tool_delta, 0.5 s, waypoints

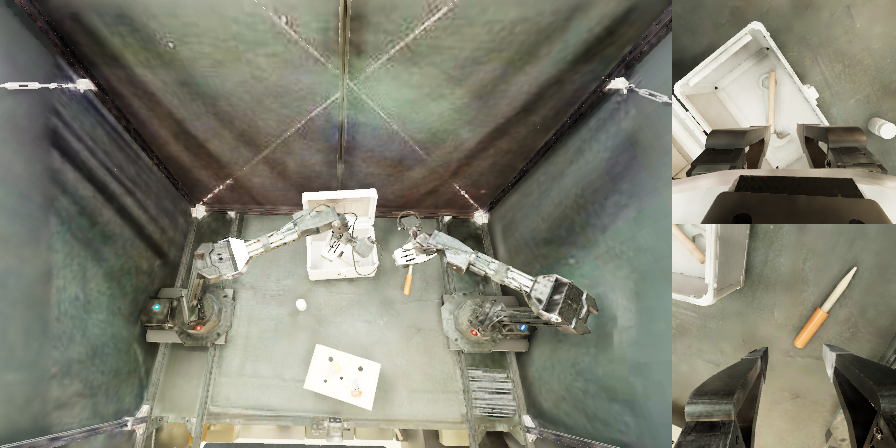R 245 962 339, -12 99 10, 95 8 31, 44. L 24 943 372, 15 99 -5, -52 4 -86, 26. Camera 1137, 1 90 44, 100 -1 0

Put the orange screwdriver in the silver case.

R466533602490480562501 L545687513501509497501
